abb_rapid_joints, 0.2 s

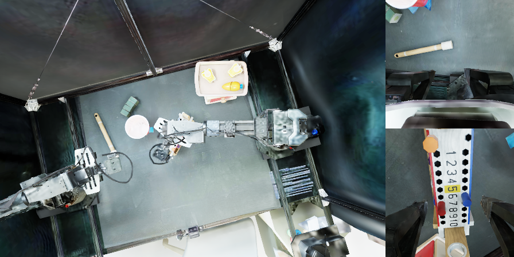R joints -15 18 -6 1 75 -60, 115 -36 141, 0 4 -100, 71 70 3, 58. L joints 9 -27 33 8 85 8, 68 274 206, 13 3 -99, -99 0 -13, 46. Camera 41 -83 1002, 9 -3 -100, -25 -97 0
T_ROB_R: MoveAbsJ [-15.5,17.6,-5.8,1.3,75.0,-59.5], vmax, fine, tool0;
T_ROB_R: g_MoveTo 58.5;
T_ROB_L: MoveAbsJ [8.9,-27.3,32.6,8.2,85.0,7.9], vmax, fine, tool0;
T_ROB_L: g_MoveTo 45.5;

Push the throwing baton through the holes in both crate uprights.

T_ROB_R: MoveAbsJ [-16.1,18.1,-14.2,1.5,85.1,-45.9], vmax, fine, tool0;
T_ROB_R: g_MoveTo 59.3;
T_ROB_L: MoveAbsJ [-1.2,-21.9,39.2,16.6,79.4,16.6], vmax, fine, tool0;
T_ROB_L: g_MoveTo 45.8;
